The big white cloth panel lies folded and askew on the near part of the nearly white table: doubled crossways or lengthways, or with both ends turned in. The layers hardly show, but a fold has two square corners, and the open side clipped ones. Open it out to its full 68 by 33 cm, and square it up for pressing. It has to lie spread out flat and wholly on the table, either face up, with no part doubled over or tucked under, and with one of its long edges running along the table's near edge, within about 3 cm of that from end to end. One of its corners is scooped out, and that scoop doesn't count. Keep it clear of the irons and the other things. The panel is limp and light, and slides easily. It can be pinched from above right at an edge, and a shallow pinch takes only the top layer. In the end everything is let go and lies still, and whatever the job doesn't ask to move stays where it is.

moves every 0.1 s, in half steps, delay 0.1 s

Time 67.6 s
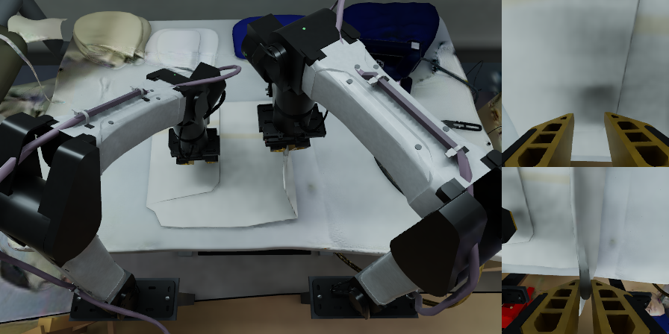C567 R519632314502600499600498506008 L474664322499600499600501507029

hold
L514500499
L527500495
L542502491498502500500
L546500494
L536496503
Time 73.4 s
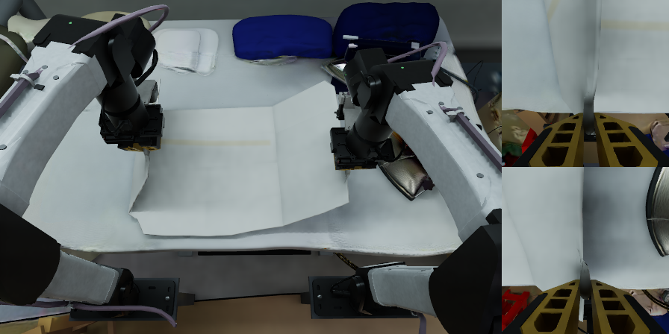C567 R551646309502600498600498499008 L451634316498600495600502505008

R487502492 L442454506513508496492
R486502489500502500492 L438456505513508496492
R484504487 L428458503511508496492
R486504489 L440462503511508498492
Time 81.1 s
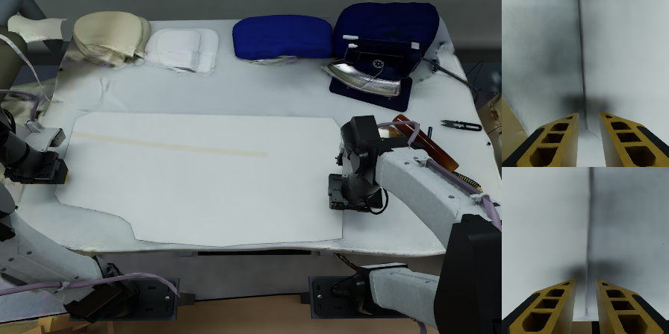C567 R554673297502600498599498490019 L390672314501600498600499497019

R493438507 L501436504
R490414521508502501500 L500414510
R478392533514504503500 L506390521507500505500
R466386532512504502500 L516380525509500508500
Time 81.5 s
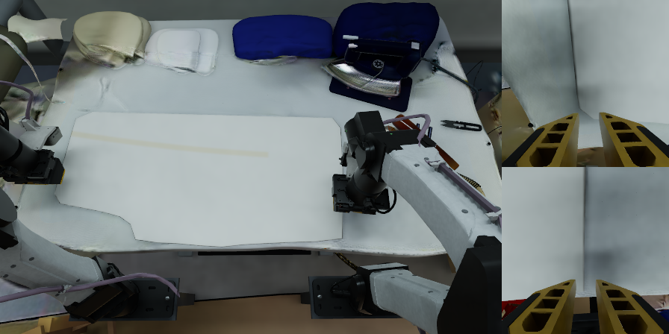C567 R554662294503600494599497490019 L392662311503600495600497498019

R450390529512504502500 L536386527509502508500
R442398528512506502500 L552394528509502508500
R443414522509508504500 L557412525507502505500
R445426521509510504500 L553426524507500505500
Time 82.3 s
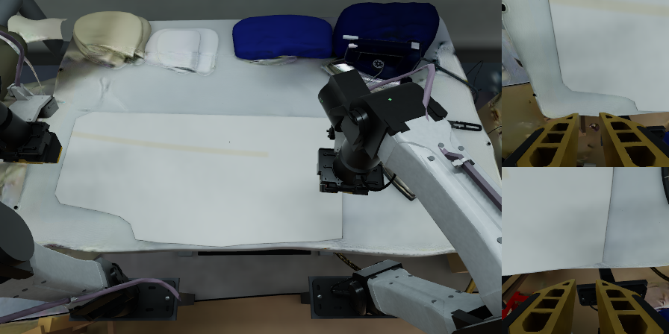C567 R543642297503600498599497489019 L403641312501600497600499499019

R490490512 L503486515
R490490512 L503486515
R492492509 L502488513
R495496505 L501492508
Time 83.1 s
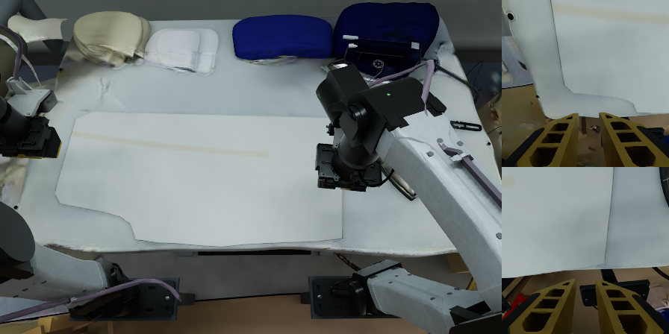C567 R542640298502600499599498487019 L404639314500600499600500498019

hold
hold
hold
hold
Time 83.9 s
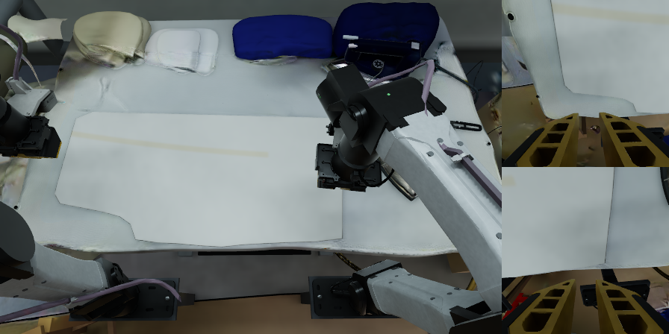C567 R542640298502600499599498487019 L404639314500600500600500498019

hold
hold
hold
hold
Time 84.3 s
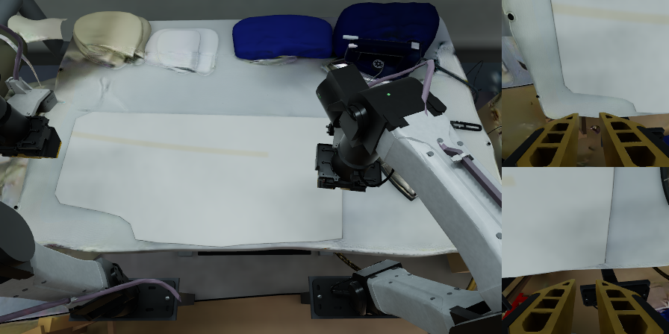C567 R542640298502600499599498487019 L404639314500600500600500498019

done
